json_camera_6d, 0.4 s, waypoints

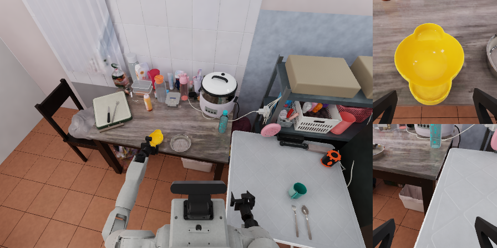R 317 412 1162, -4 -53 84, 100 -6 1, 89. L -254 157 1481, 21 -33 92, 97 16 -17, 85. Camera 1324, -3 -63 -77
{"right": {"position": [0.317, 0.412, 1.162], "rotation": [-0.048, -0.843, -0.536, 0.998, -0.062, 0.009], "gripper": 0.089}, "left": {"position": [-0.254, 0.157, 1.481], "rotation": [0.088, -0.929, -0.359, 0.973, 0.157, -0.169], "gripper": 0.085}}

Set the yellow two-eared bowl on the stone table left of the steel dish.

{"right": {"position": [0.317, 0.412, 1.162], "rotation": [-0.047, -0.842, -0.537, 0.998, -0.061, 0.009], "gripper": 0.089}, "left": {"position": [-0.268, 0.149, 1.408], "rotation": [0.086, -0.931, -0.354, 0.976, 0.149, -0.156], "gripper": 0.086}}
